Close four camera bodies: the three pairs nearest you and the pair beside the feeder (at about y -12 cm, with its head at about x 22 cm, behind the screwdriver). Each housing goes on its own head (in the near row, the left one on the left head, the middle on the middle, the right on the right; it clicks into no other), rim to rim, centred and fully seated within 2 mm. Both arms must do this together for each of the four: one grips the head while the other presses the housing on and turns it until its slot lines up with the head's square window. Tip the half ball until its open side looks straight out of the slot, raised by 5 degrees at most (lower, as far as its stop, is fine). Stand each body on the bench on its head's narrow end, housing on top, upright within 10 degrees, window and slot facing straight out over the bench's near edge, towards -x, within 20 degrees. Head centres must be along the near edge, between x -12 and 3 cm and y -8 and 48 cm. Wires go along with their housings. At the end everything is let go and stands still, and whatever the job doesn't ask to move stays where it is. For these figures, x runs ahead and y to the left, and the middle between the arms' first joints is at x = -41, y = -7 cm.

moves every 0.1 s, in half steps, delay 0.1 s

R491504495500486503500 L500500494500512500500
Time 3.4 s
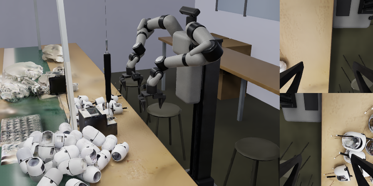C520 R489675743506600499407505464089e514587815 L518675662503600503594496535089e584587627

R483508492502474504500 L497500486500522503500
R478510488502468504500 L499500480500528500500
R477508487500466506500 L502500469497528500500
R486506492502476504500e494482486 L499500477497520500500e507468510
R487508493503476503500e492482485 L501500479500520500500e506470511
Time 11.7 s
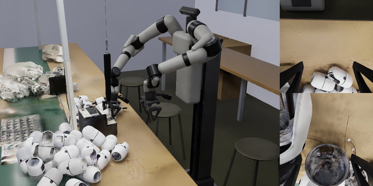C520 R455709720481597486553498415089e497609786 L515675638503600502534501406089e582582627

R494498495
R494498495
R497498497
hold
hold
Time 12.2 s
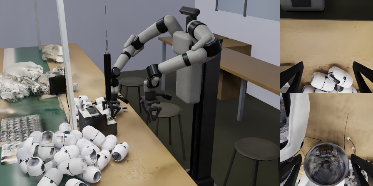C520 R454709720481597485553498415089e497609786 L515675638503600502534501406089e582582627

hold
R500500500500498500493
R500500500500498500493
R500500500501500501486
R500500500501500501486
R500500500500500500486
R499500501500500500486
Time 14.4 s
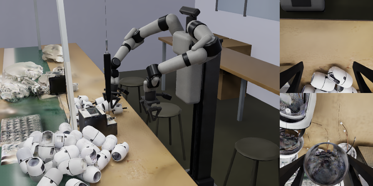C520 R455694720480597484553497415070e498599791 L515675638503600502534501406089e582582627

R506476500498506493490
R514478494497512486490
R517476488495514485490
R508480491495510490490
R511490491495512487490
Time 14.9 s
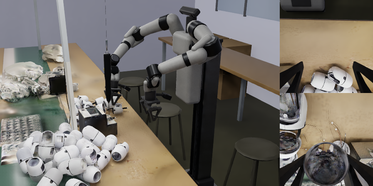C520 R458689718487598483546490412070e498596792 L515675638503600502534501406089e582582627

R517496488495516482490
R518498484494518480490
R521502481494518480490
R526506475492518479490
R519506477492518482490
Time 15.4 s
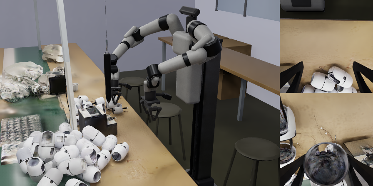C520 R462688715500598479531480407070e498597791 L515675638503600502534501406089e582582627

R519504477492518482490
R520504478492520479490
R520504478492520479490
R520504478494518480490
R520504475494518480490
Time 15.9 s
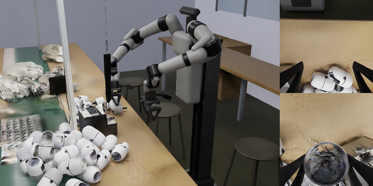C520 R468689710512595471512470405070e498600791 L515675638503600502534501406089e582582627

R520502475492518482490
R520504478491520481490
R520504478492520479490
R520504478492518479490
R520502478494518480490
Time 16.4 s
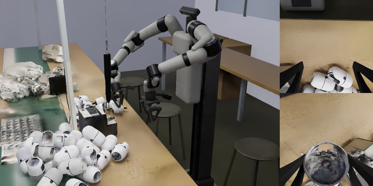C520 R473690704522590462491463407070e498604791 L515675638503600502534501406089e582582627

R522502477492520479490
R523504478491518481490
R525502477491518481490
R522500474491518481490
R519498474491518481490
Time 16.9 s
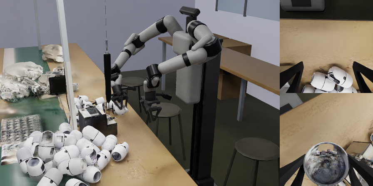C520 R478691700530583453470462413070e498608791 L515675638503600502534501406089e582582627

R520500475489520479490
R523498472489520479490
R522500474491518481490
R520500475491518481490
R522500474489520479490
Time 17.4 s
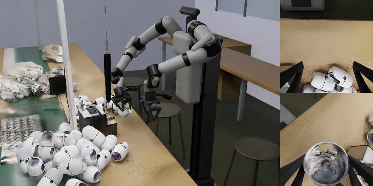C520 R482692695535574443450463421070e500612792 L515675638503600502534501406089e582582627

R523498472488520481490
R520498472491520481490
R520498475491520481490
R520500475491518481490
R522500477489518479490
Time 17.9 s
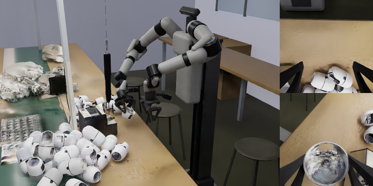C520 R488692689537564432433468433070e501617792 L515675638503600502534501406089e582582627

R520500475489520479490
R520498472491520481490
R520498472491520481490
R523498472489520479490
R525498474489518479490
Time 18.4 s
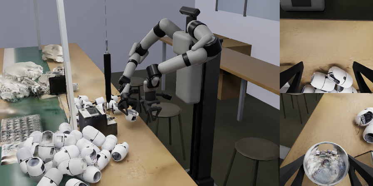C520 R492693684535553422418477448070e503622793 L515675638503600502534501406089e582582627

R522500474491518481490
R519498471491520481490
R520498472489520479490
R520504475491518481490
R516510477491516483490
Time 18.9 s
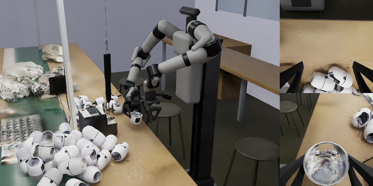C520 R497694679530542414408488462070e506629793 L515675638503600502534501406089e582582627

R512512478492514485490
R509512481494514486490
R505506489497510492490
R503506491497504497490
R498510496
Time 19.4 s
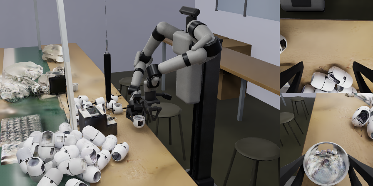C520 R501697675526535410404497471070e509635792 L515675638503600502534501406089e582582627

R497514494499504499490
R501512496
R503510494
R498508496
R498506496496502499490
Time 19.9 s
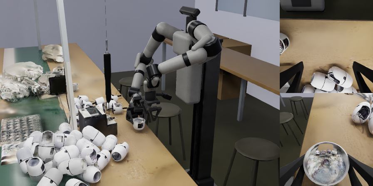C520 R501701675525535410404498473070e510637790 L515675638503600502534501406089e582582627

R498506496
R500506494
R501502496
R501502496
R500504497
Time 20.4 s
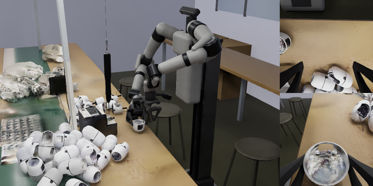C520 R500703675524534409403499474070e511639789 L515675638503600502534501406089e582582627

R501508496
R503506497
R503506497
R503506497
R501506496
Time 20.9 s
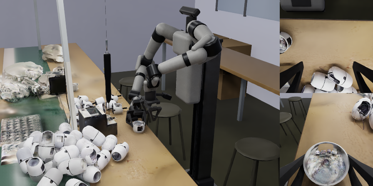C520 R500705675524534409403499474070e512640788 L515675638503600502534501406089e582582627

R501504496
hold
R503504503
R503504503
R503504503
R503504503
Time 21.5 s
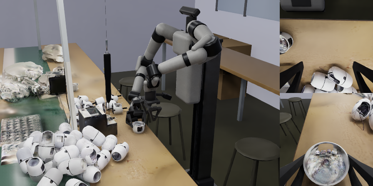C520 R500705674524533409403498474070e512641788 L515675638503600502534501406089e582582627

R503504503
hold
R501502501500500500521
R501502501500500500521
R500500500500500500516
R497494497
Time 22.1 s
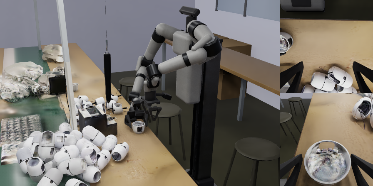C520 R500706674524533409403498474088e512641788 L515675638503600502534501406089e582582627

R497494497
R499496499
hold
R496490507
R495484517
R491480524
R490484529
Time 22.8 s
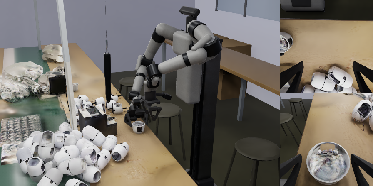C520 R500704676524533409404498473089e512640789 L515675638503600502534501406089e582582627

R492480526
R495484517
R493482516
R496476516500498500500
R495470517
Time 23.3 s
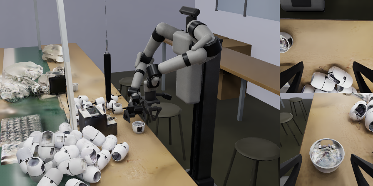C520 R499700681524534409404498473089e511635794 L515675638503600502534501406089e582582627

R492472520501500501500
R492476520504500501500
R492478520
R489478517501500501500
R489482520506494505500 L499502504500504500500
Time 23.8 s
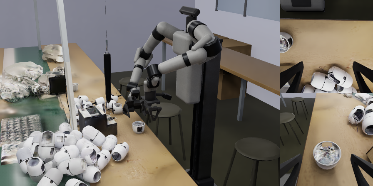C520 R498694684525535410404497472089e510630798 L515675638503600502534501406089e582582627

R491486524510488510500 L496502507500508500500
R487482526513486512500 L495504511500510500500
R488488522512490511500 L496502513501508501500
R489494523515486514500 L498504514503510500500
R490498526519480518500 L496504519501514499500
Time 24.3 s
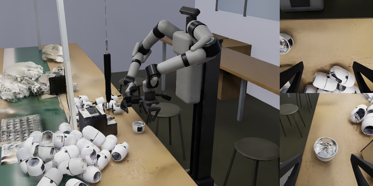C520 R495690689530544416407492463089e507621801 L514676638503600501530500405089e581583627

R488496519515484514500 L495504517500510500500
R485494519513484515500 L494506519501512501500
R487500526519480518500 L494508521501516501500
R491500519515486514500 L495506520503514500500
R485494516513486515500 L495506523503514500500
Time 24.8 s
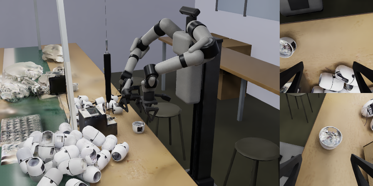C520 R493690695536560428416487447089e505614800 L513677641502600501520500402089e579584627

R488498524519480518500 L494504521500518500500
R491500519515484514500 L495504520500514500500
R486494515513484515500 L494504524503514500500
R488498522518480516500 L494506521501516501500
R491498516513486512500 L495506520501512501500
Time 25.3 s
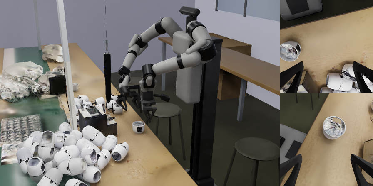C520 R491691700537573442426486434089e503609799 L512678644502600500509500400089e577586627

R486494512512484514500 L497506524503514500500
R488498519519478518500 L495506523501518499500
R491498513513486512500 L495504523503514500500
R485492510512486514500 L494504524501514501500
R488498519518478519500 L494506521501516501500
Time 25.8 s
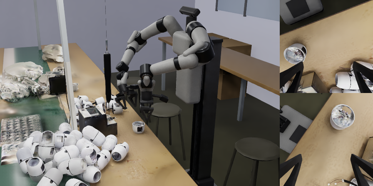C520 R488690705535584457438487423089e501604798 L510679648502600500498500400089e574589627

R491498513515484514500 L496504519503512500500
R489492509512486514500 L496506521503514500500
R488496519518480516500 L495506523500518500500
R492496512513484512500 L495504523500514500500
R488494510512484514500 L495504523503514500500
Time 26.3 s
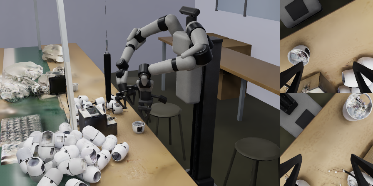C520 R485690710529592475452491413089e500599796 L509681651501600500487500401089e572592627

R487498520518478519500 L495506520501516501500
R491498513512484514500 L496506521503512500500
R490492507512484514500 L498506526501514499500
R489496517518478516500 L494506521500518500500
R492494512513484512500 L494504519501512501500e487498505
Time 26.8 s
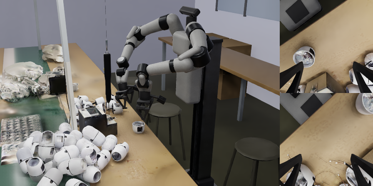C520 R482690715520598491466498406089e499596793 L508682655501600499476499403089e570594627

R490494510512484514500 L498504523503512500500e486496506
R488496519518478519500 L494506521500516500500
R493496510513484512500 L488502513499512501500
R492492506510484512500 L492504520501512501500
R486496517518478516500 L494506521501516501500
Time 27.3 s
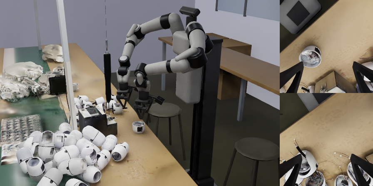C520 R480690719508600505479507402089e499592791 L506683659500600499466500406089e566596628

R491496513513484512500 L496506521501514499500e485498508
R493494507510484512500 L497508527501512499500e481496509
R489496517516478518500 L489508523500514500500
R495496511513482512500 L486504517500510503500
R495494506510486510500 L492510523501508501500
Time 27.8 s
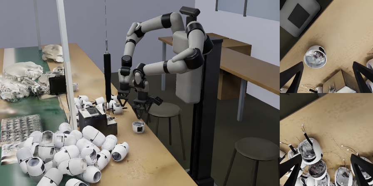C520 R477689724494598518491518402089e499590789 L505685663501600499456500410089e563597630

R490494510512484511500 L495514523500508500500
R491496513515482514500 L492518529500510500500e476498514
R497498506509488508500 L498512520501506499500e481488512
R497496503507488507500 L493508516501504501500
R493496507510486510500 L481502515499504504500
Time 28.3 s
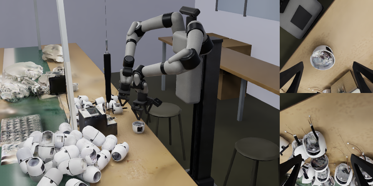C520 R474689727483595527500527404089e498588787 L505688668502600500450501413089e559598632

R493498510512484511500 L487510520500506503500
R496498507510486510500 L491510522501506501500
R499496501506492505500 L498510511
R499498501506490505500 L499512513e486492509
R495500506507488507500 L499512510e485492510
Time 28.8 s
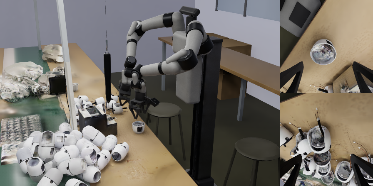C520 R473688730473591533506535407089e498587785 L502689671500600500447500415089e556599633

R497502509509488508500 L495508514
R496500507507490507500 L488502516
R496498504507490507500 L492504514
R496498502506492505500 L493506510
R499502501503494503500 L495506509
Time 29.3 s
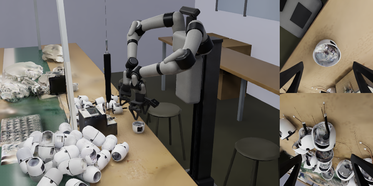C520 R471689732465586536511542410089e498586784 L502691674501600500447501415089e554599635

R499506501 L495506509
R497508503501496501500 L496506510
R497508503 L496506510e490494507
R499508504501496501500 L496506510e490494507
R499510504 L497506509
